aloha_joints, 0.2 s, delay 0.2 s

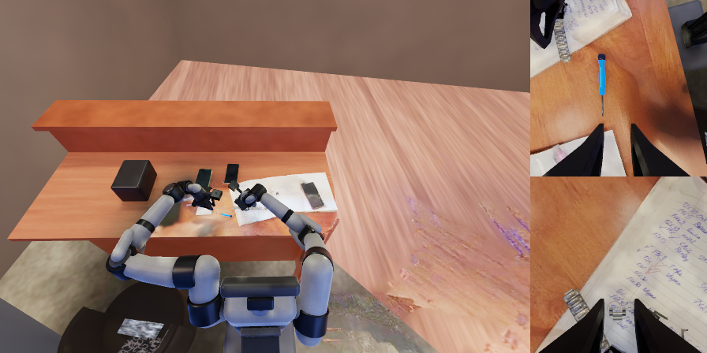R joints -40 6 -44 -91 42 72 4, 509 101 21, 33 39 -86, 78 -63 2, 24. L joints -45 71 -38 -108 12 4 -83, 435 226 100, -11 -41 -91, -97 25 0, 21. Camera -121 0 1042, 62 -2 -79, -2 -100 2
[-0.791, 1.235, -0.655, -1.885, 0.209, 0.074, -1.448, 0.24, -0.702, 0.109, -0.768, -1.582, 0.730, 1.252, 0.074, 0.26]

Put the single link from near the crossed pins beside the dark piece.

[-0.791, 1.235, -0.655, -1.885, 0.209, 0.074, -1.448, 0.24, -0.704, 0.110, -0.771, -1.576, 0.730, 1.250, 0.062, 0.26]
